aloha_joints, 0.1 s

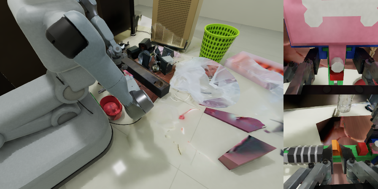R joints -39 63 -48 84 11 -4 -23, 264 172 112, 2 83 -55, 99 4 9, 13. L joints -14 -54 104 -95 -146 6 -41, 345 179 79, 3 1 -100, 4 -100 -1, 48. Camera -97 -660 893, 43 53 -74, 77 -63 0
[-0.252, -0.949, 1.823, -1.666, -2.550, 0.104, -0.712, 0.47, -0.683, 1.105, -0.844, 1.464, 0.187, -0.063, -0.409, 0.13]

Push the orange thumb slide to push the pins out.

[-0.251, -0.948, 1.823, -1.669, -2.554, 0.110, -0.710, 0.05, -0.683, 1.099, -0.845, 1.458, 0.154, -0.038, -0.378, 0.00]
